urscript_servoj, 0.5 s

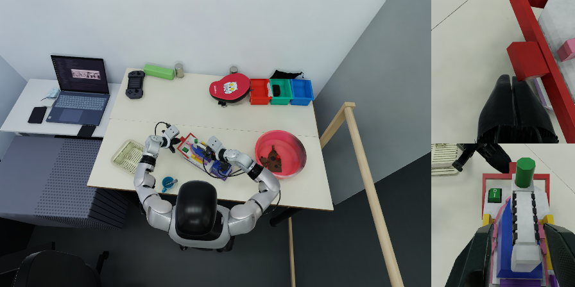R joints -59 -49 44 -14 73 46 4, 329 14 163, 43 75 -50, 87 -49 1, 38. L joints -53 45 -31 34 -20 35 -55, 409 156 79, 48 -53 -69, -74 -67 0, 0. Camera -127 -45 1083, 47 1 -88, 6 -100 2
servoj([-1.0337, -0.8547, 0.7753, -0.2410, 1.2808, 0.8008, 0.0759]) # right
rq_move(136) # right
servoj([-0.9250, 0.7808, -0.5451, 0.5874, -0.3465, 0.6141, -0.9558]) # left
rq_move(255) # left

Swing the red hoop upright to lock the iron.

servoj([-1.0502, -0.8532, 0.7652, -0.2370, 1.2773, 0.7889, 0.0684]) # right
rq_move(132) # right
servoj([-1.0601, 0.7978, -0.5502, 0.1809, -0.4222, 1.1537, -0.8766]) # left
